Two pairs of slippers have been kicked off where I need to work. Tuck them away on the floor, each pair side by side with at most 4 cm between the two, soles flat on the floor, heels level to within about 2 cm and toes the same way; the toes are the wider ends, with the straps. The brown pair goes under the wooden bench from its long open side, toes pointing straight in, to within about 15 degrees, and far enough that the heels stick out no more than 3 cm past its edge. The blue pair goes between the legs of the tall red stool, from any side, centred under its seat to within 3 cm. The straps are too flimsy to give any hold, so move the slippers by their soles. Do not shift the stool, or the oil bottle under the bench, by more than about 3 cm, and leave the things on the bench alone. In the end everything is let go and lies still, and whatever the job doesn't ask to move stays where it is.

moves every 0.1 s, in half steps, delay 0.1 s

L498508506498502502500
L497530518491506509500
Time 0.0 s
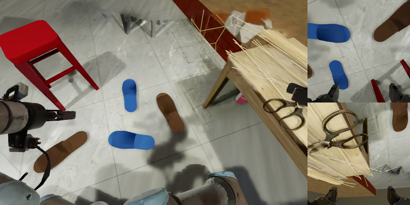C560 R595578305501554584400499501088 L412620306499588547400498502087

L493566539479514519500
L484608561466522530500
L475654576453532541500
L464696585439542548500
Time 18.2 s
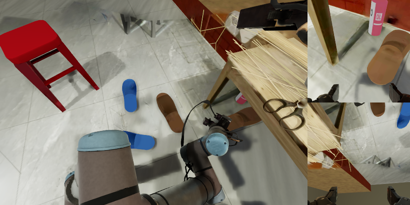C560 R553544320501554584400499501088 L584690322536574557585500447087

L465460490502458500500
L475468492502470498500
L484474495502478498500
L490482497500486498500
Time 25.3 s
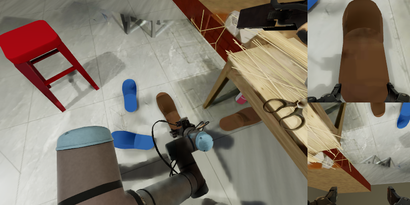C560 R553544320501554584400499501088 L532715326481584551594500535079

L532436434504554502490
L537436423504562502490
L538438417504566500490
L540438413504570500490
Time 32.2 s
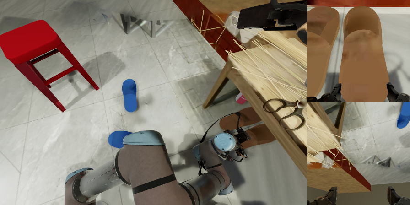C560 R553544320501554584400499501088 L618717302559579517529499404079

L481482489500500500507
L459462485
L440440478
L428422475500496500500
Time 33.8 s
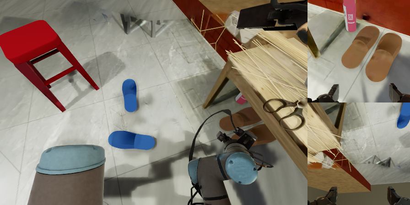C560 R553544320501554584400499501088 L588669293538579548578500438087

L441384482502450500500
L449404485502458500500
L463428489500470498500
L473448492500478498500
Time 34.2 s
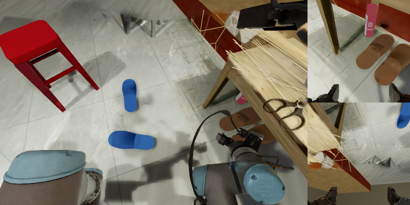C560 R553544320501554584400499501088 L581656291528579555589500455087

L483466493500486498500
L490480495500492500500
L494488496
L496492498
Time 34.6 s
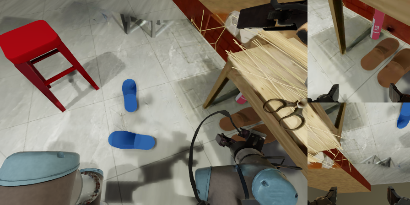C560 R553544320501554584400499501088 L579653291525579556592499460087

L498494498
L500496498
L500496498
hold
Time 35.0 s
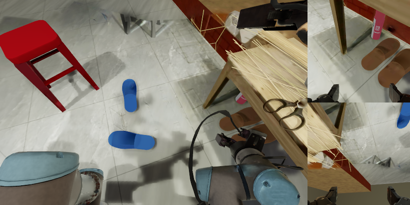C560 R553544320501554584400499501088 L579652291524579557592500461087

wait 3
L498504500
L490512505498494500500
L481526509494488498500
L465546516490478499500
L449564524486466501500
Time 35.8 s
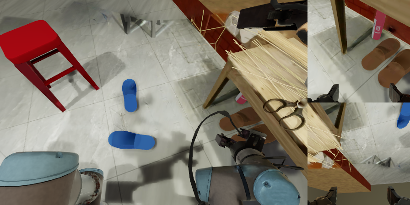C560 R553544320501554584400499501088 L578653291523579556593499463087

L434582529484456501500
L418598534482446501500
L402610535480438501500
L386618538480430501500
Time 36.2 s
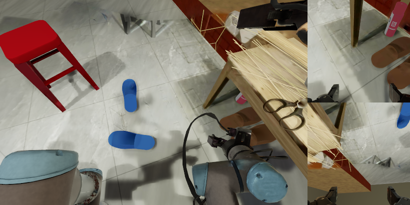C560 R553544320501554584400499501088 L570662294513583554598496482087

L372624537480422503500
L360628536482416505500
L348628531486410505500
L339626527488406507500
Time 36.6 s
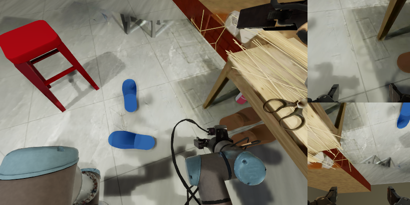C560 R553544320501554584400499501088 L555677298496587549599497515087

L333620522493402509500
L329614516497402510500
L326604510501402512500
L326596504505404514500
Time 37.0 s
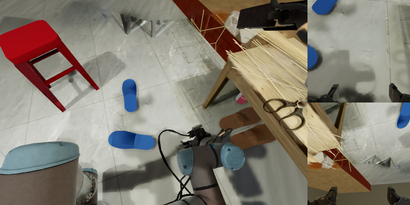C560 R553544320501554584400499501088 L533692301472588539582501557087

L332586500507408516500
L337576495509412515500
L349564490511420517500
L361554488511426517500
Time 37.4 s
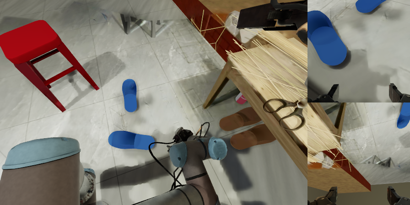C560 R553544320501554584400499501088 L514701301455585528556503583087

L377544486513436517500
L395536485511446515500
L415528488511456513500
L437522490507468510500
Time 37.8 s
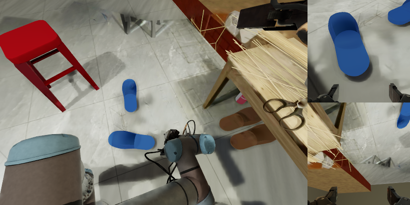C560 R553544320501554584400499501088 L502705299445581521536501593087

L457514493504480506500
L474510496502488504500
L484508497500494502500
L490506499
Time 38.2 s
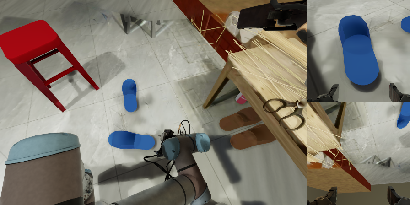C560 R553544320501554584400499501088 L497706299442579518529500596087

L494504498
L494504500
L496504500
L496504500
L496504500
L496504500
L496504500
L496504498
L498502498
L498502498
hold
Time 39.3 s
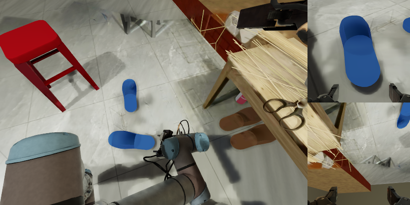C560 R553544320501554584400499501088 L497707298441579517528500596087

hold
L492510503
L486520505
L480528507
L482528507
L480530507
L478532507
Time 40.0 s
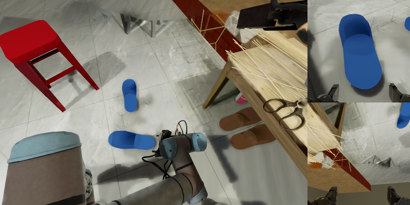C560 R553544320501554584400499501088 L494710299441579517528500596087

L476536508
L478532507502500502500
L476530508
L474530508
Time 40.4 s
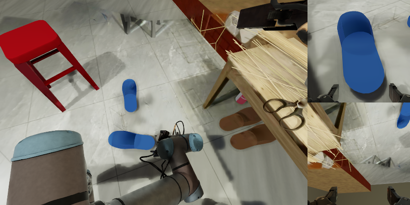C560 R553544320501554584400499501088 L492714300441579517528500596087

L476526508
L474520508
L473514510
L471508510
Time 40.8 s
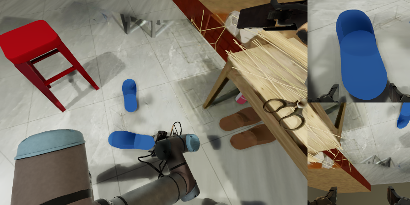C560 R553544320501554584400499501088 L489717301440578517528500596087

L469504510
L476502508500500500470
L484498505500500500470
L492498503500500500470
